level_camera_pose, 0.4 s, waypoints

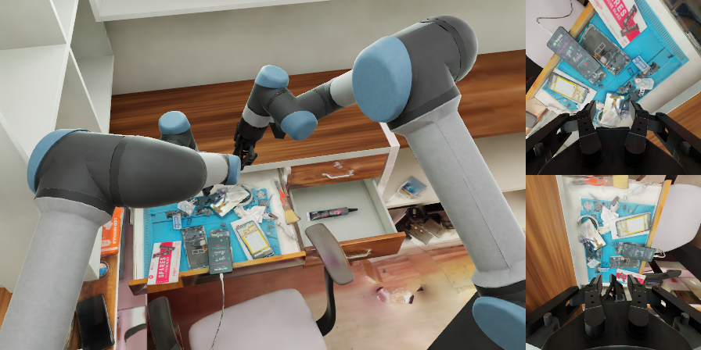R -70 929 840, -33 94 -9, 26 0 -97, 42. L -199 1056 835, 11 99 4, -82 7 57, 54. Camera 1431, 0 77 64, 100 0 0
R483732460467594491526500403042 L450764459511599504418507557054

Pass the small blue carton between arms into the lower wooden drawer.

L434792456503600501400503498054
